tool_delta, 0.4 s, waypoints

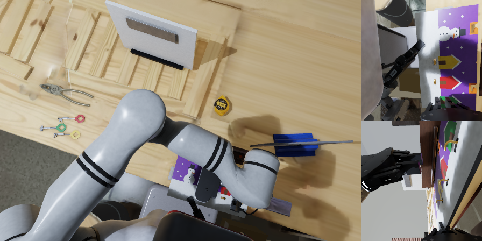R 31 767 -76, -47 -2 88, 0 100 2, 5. L 159 712 -64, 10 97 -20, 32 16 93, 17. Camera 794, 0 97 22, 100 0 0

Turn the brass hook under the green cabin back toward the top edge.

R501500501500500500495 L483493510500500501499
